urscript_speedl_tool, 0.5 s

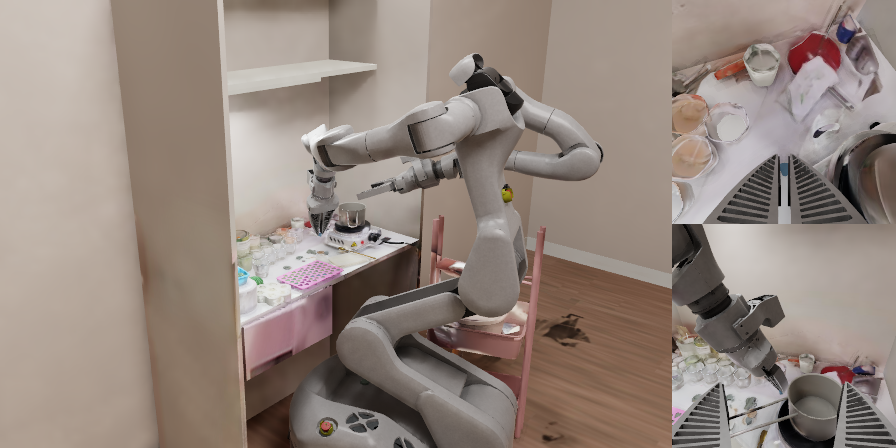R 100 631 2033, -86 38 35, 38 2 92, 119. L -56 786 2088, -8 90 42, 92 -10 39, 9. Camera 836, 0 34 94, 100 0 0

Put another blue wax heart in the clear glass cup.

speedl(in_tool([0.000, 0.000, 0.000, 0.00, 0.00, 0.00]), a=5) # right
rq_move(2) # right
speedl(in_tool([-0.052, -0.112, -0.077, 0.00, 0.00, 0.00]), a=5) # left
rq_move(246) # left
